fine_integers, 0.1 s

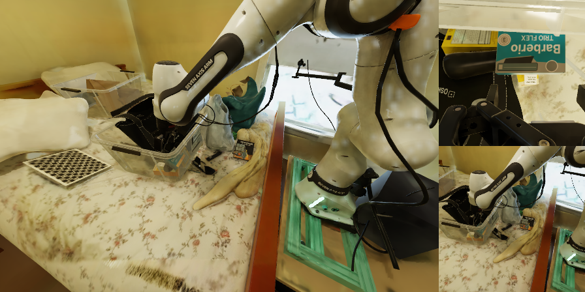R 651 151 185, 16 5 -99, -24 97 1, 88. Camera 260 490 596, 30 -72 -63, -90 -44 7
65063,15148,18538,-3635,29487,446,8785

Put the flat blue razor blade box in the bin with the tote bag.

65251,13453,26793,-3453,30104,128,8858
